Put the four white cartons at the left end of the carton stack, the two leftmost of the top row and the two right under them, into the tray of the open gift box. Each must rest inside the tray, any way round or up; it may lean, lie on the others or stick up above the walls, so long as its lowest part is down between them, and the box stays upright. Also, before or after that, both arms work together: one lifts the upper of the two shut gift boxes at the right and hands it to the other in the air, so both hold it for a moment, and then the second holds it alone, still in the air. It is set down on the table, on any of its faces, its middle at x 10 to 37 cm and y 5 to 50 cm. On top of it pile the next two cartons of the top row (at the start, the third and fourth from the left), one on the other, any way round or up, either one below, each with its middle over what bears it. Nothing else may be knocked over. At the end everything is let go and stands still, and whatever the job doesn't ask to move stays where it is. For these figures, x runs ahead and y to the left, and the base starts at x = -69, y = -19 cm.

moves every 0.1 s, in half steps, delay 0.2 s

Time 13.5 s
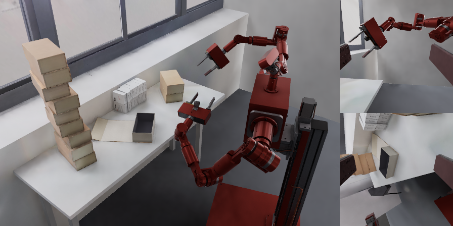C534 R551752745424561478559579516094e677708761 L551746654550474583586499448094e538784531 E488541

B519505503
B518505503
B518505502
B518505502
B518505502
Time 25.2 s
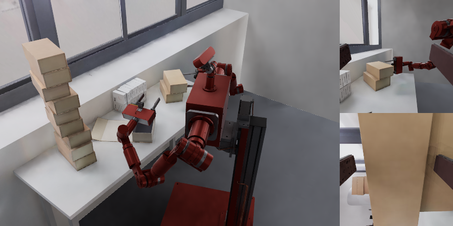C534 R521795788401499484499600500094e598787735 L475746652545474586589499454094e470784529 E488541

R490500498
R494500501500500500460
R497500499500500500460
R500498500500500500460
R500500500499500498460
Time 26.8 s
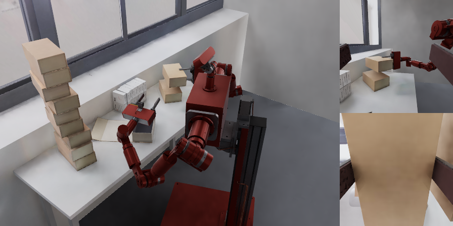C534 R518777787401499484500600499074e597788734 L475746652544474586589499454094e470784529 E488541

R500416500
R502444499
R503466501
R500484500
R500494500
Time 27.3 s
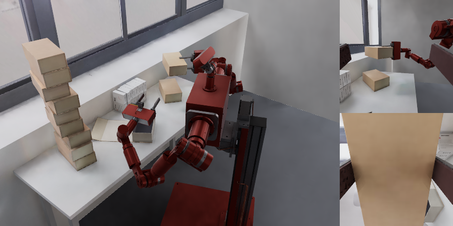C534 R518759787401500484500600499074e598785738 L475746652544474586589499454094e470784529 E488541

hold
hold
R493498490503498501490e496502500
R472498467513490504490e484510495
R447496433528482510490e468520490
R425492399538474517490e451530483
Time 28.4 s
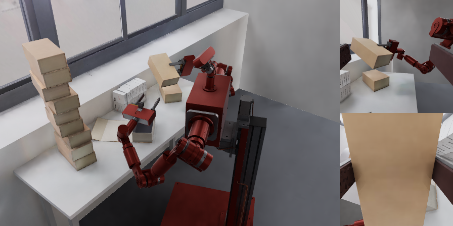C534 R493753747414493450468584543074e580793732 L475746653545474586589499454094e470784529 E488541

R466438295560458559490e406512470
R487442306555460559490e409504473
R506450328548464558490e418498477
R517460358540470551490e434494480
R519472398529478539490e450492485
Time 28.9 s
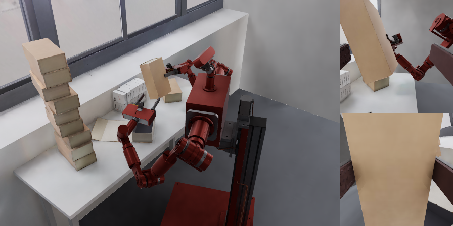C534 R486740699441491420421530554074e559796726 L475746652545474586589499454094e470784529 E488541

R513482442516486523490e469494491
R505492479505494509490e489496497
R501498497
hold
hold
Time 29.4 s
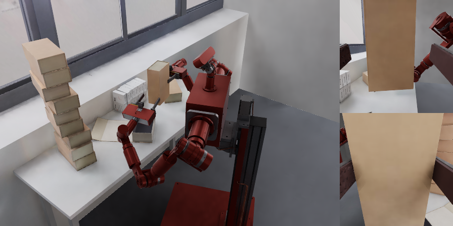C534 R489735681456494410410500544074e549795723 L475746652545474586589499454094e470784529 E488541

hold
L507486521502504499500
L514474540502508499500
L519466542
L518468536
L518472531e484476517
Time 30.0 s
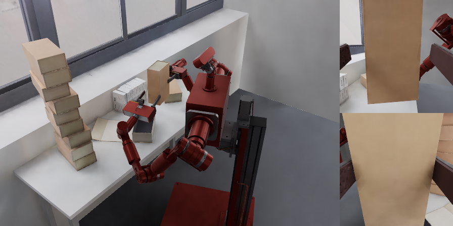C534 R489735680456493410410500544074e549795723 L476743657547474584587499451094e469781534 E488541

L517474529e482474514
L514480522
L509486518
L506490512
L504492507
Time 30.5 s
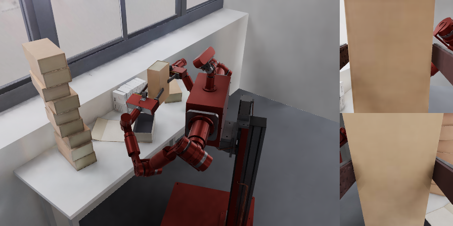C534 R489735680456493410410500544074e549795723 L481736665547474584587500451094e467776539 E488541

L502496504500500500460e486488494
L501498502500500500460e487488493
L500500500500500500460
L500500500500500500460
L500498500500500500460
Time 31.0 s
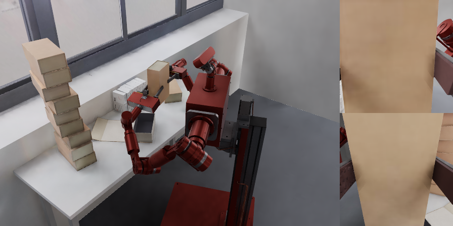C534 R489735681456493410410500544074e549795723 L482735666548473584587500451076e465774540 E488541

L500498500500500500460
hold
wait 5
R500498500500500500521
R500498500500500500521
R500498500500500500515
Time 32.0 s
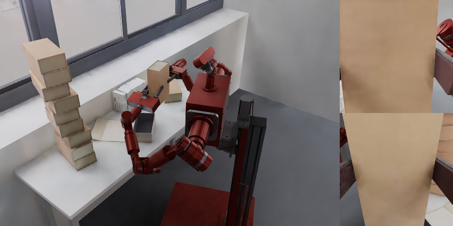C534 R489735681456493410410500544077e549795723 L482735666547473584587500451076e465774540 E488541

hold
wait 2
R509486518
R519474537
R528456560
R536446574
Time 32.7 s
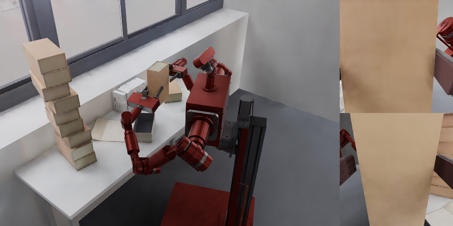C534 R490733683456493410410500544094e549794726 L481736666547474584587500451076e465774540 E488541

R537446571
R534452566
R521468545
R512482523
R505492509
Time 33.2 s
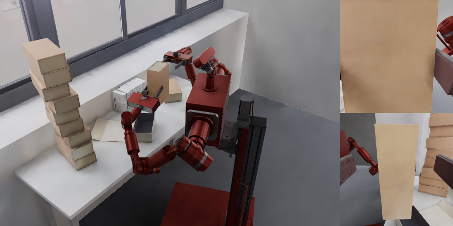C534 R498721700456492411410500544094e548784740 L481736666547474584587500451076e465774540 E488541

R502496504
hold
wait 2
L495508491497500504490e494498492
L486528469492504515490e479492473
L471554439483508529490e463480449
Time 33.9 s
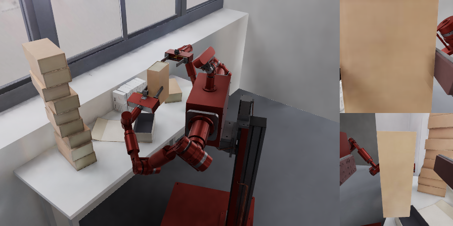C534 R499719702456493411410500544094e548782742 L481736666548474584587500451076e464774538 E488541

L452574408473508539490e448470426
L431592380465508545490e443460408
L409600354456506550490e444448396
L391598333449500549490e449438389
L381584321445494546490e460432388
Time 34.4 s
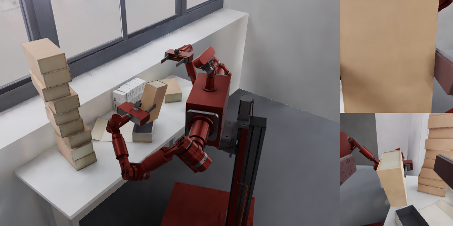C534 R499719702456493411410500544094e549782742 L470755643557511582581514442076e454767522 E488541

L379564317445490542490e472432397
L391540331452488534490e482438413
L417522365464488526490e492452432
L451508417479490515490e497472459
L482502469492496506490e501488484
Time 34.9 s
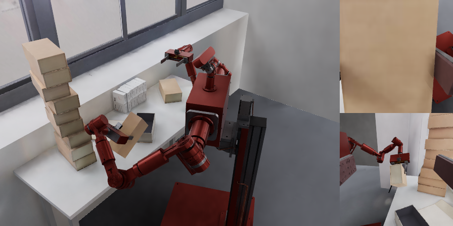C534 R499719702456493411410500544094e549782742 L441773598538564566579515440076e446752498 E488541

L495500496
hold
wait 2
L487506496496500502490e499498503
L454528485488498508490e495494516
L416550469477496516490e493490530
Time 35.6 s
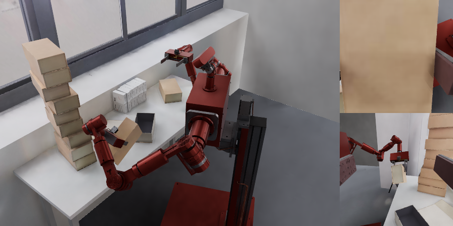C534 R499719702456493411410500544094e548782742 L436774591533571563580514442076e445748494 E488541

L397564449468496521490e491486543
L397566431460498518490e490482550
L411562420455498514490e490478555
L433548418457500509490e494478550
L459532429464502505490e496482540
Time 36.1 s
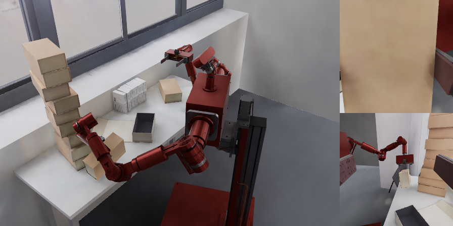C534 R499719702456493411410500544094e548782742 L411790575519591537579508440076e443745504 E488541

L479516455479502502490e498488523
L494504483493500499490e500496509
hold
hold
hold
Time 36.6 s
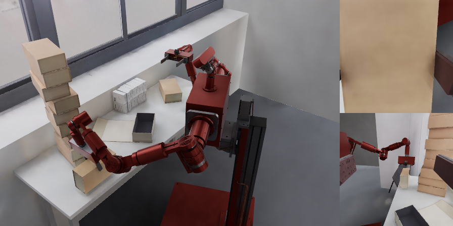C534 R499719702456493411410500544094e548782742 L406795565518596521578499438076e442742510 E488541

hold
L500512500e502508499
L500536500e505520497
L500542500e505522497
L500522500e504512498
L500504500
hold
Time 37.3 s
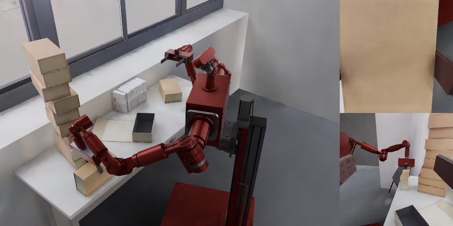C534 R499719702456493411410500544094e548782742 L406800565518596521579499438076e443745510 E488541

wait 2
L500500500500502500519
L500500500500502500519
L500502500498500501514
L500500500
hold
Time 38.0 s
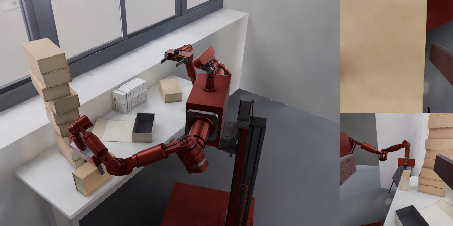C534 R499719702456493411410500544094e548782742 L406801565518596521578499438094e443745510 E488541

hold
L502462499
L501424497501502502500
L495428489510490497500
L493450479516476492500
L492460472517472489500
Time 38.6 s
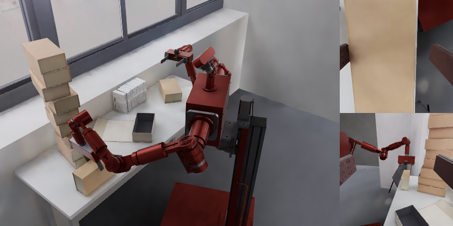C534 R499719702456493411410500544094e548782742 L406792565518596523579500438094e442742510 E488541

L493460474520474490500e506516468
L493460474520472490500e509520469
L493462474519472488500
L496476484511484494500
L499494494
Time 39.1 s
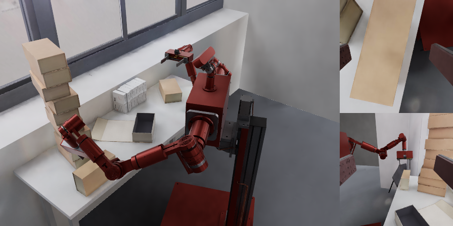C534 R500719702456493411410500544094e549782742 L404779558518587545593500463094e443743501 E488541

hold
hold
hold
R498504505500504496500e512498505
R498512521498512483500e538498517
R497522542495524469500e572494530
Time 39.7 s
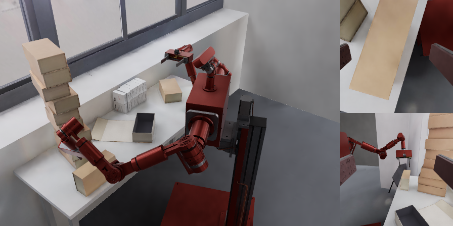C534 R499719702456493411410500544094e551782743 L404779557517587547594500465094e444744498 E488541

R495532561496534457500e605484543
R499538572496540448500e629466550
R503540575497546441500e642442553
R503538572500550439500e644416552
R503534563504548442500e632388547
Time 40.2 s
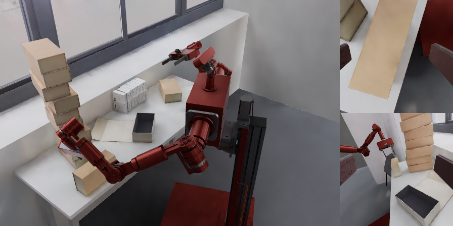C534 R499726716433510426432533565094e572776752 L404779557517587547594500465094e444744498 E488541

R499530550506544445500e613366541
R493528530508538449500e584350536
R487526509510532454500e551344530
R480526492511524461500e520352521
R478528480510516468500e495368516
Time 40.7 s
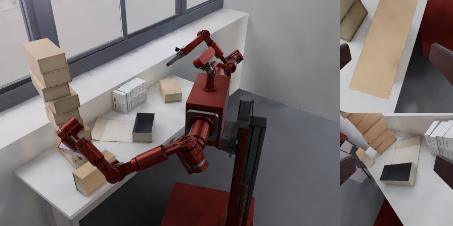C534 R498735729424549457487552584094e601746763 L404779557517587547594500465094e444744498 E488541

R479528473507510474500e480394510
R484524474504506482500e479422507
R491514482503502489500e483454502
R496506493e492482502
hold
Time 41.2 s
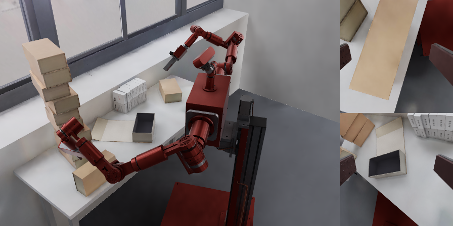C534 R493741724434569470510547588094e601718767 L404779557517587547594500465094e444744498 E488541

hold
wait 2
R497502508502504499500e497492499
R486512530507512492500e487472500
R468524557514522484500e465444502
R454536578520530478500e445424502
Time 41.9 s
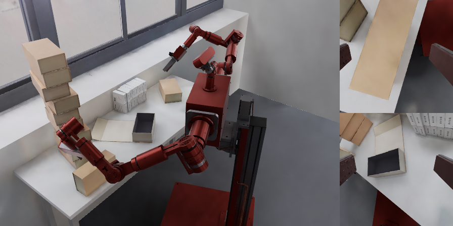C534 R493742725435571473513546588094e599714767 L404779557517587547594500465094e444744498 E488541

R441542587527534477500e422416497
R428544587532534479500e395416493
R412546575534532483500e372428487
R398548555535526489500e354446479
R387558529530520493500e343470471
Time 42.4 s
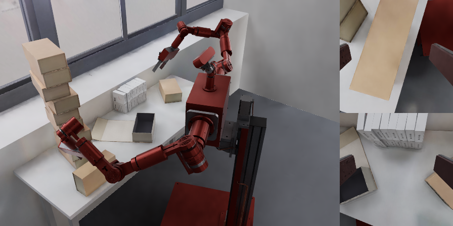C534 R477752746446584509547521586094e580696766 L404779558517587546593500464094e443744498 E488541

R384564497526512498500e342494465
R388572470520508503500e350516458
R399574453514504506500e369532455
R417568444509500504500e393538459
R439554448505498504500e422536466
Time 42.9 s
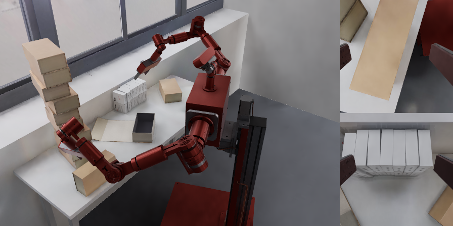C534 R448768749451579536561501579094e542691758 L404779557517587546593500464094e443744498 E488541

R466534466e458522479
R488514486e485508492
hold
hold
hold
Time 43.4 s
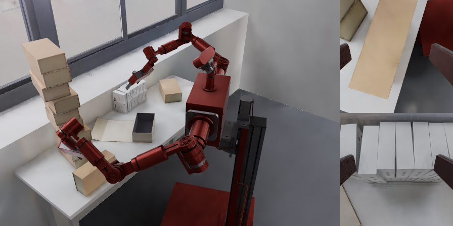C534 R437778740449577538560500580094e526698751 L404779557517587547594500465094e444744498 E488541

hold
R513514491499500503479
R528530481499500503479
R524536485500500500491
R513538491
R505538497
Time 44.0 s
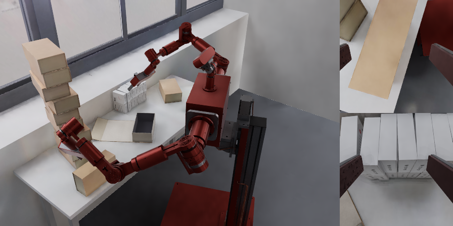C534 R440781737448576538560501580076e526699752 L404779557517587547594500465094e444744498 E488541

R500538500
R484524513
R471512522
R479504515
R493500504
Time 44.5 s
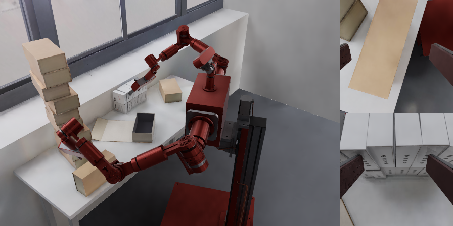C534 R438790740448576539561501579075e524703752 L404779557517587547594500465094e444744498 E488541

R496498502500498500468
R498500501500500500468
R497500499502498499483
R498498501502498499492
R501498502500500500492
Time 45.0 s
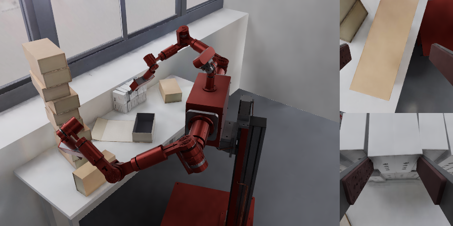C534 R438790740449577538561502579051e524704752 L403779558517587546593500464094e443744498 E488541

R501498502500500500493
R500500500
R502500499
R517496489
R529494478
R519496485500500500514
R505498497500500500514
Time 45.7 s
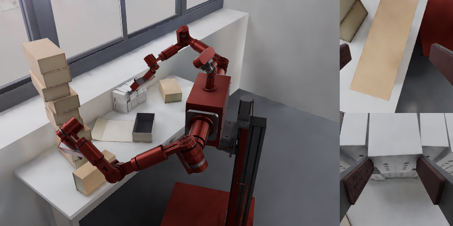C534 R440790739448577538560501580050e524703752 L403779558517587546593500464094e443744498 E488541

R502500499500500500506
hold
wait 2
R488502511
R474504520
R482502514500500500460
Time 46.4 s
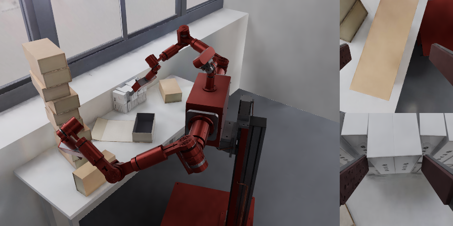C534 R440789739449577539561501580063e524703752 L403779558517587546593500464094e443744498 E488541

R495500503500500500460
R499500498500500500460
R499500498500500500460
R500500500500500500460
hold
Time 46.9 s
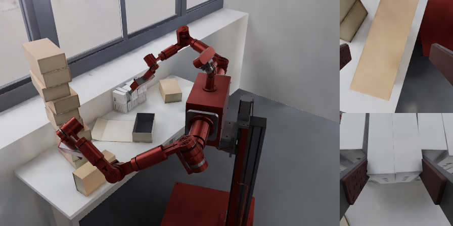C534 R438790741449577539561501579051e524703752 L403779558517587546593500464094e443744498 E488541

R502498499
R502496499
R502484499
R503472496
R503446496
R502426499
R500410500
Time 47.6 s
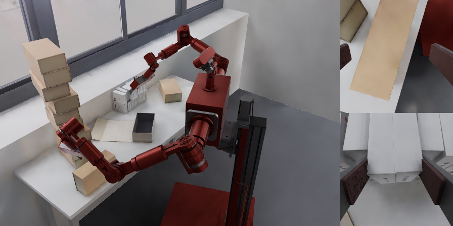C534 R439786740449577538561501580051e525701752 L403779558517587546593500464094e443744498 E488541

R500404500
R503420467493490513490
R509438435487480523490
R512446426486476525490
R512446426486476525490
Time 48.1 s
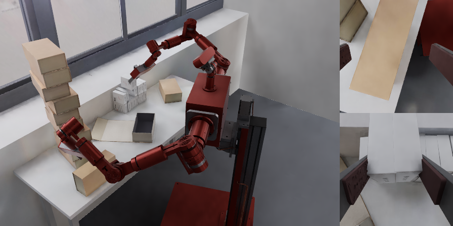C534 R440766735443575533556506583051e532693753 L404779557517587546593500464094e443744498 E488541

R510450432489478522490
R509454439490482519490
R507468461491488514490
R502482478496492509490
R501492493
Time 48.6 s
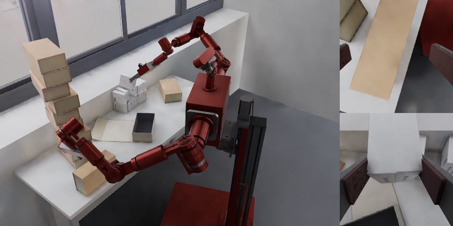C534 R442754717425565512536525590051e542691758 L404779557517587546593500464094e443744498 E488541

R501496497e503490496
Re502490495
hold
hold
hold
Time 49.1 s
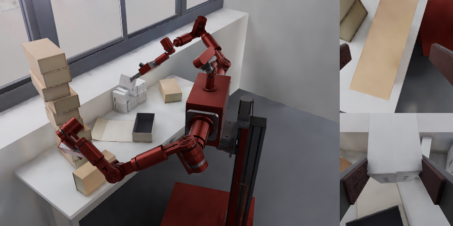C534 R443752715423563510533527590051e544691759 L404779557517587546593500464094e443744498 E488541

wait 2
R495504491499498498490e492500497
R486514464495492496490e474508493
R473528426493482495490e452520486
R463544389489474492490e430536478
R460556354483468489490e412552469
R464562323476464488490e404572462
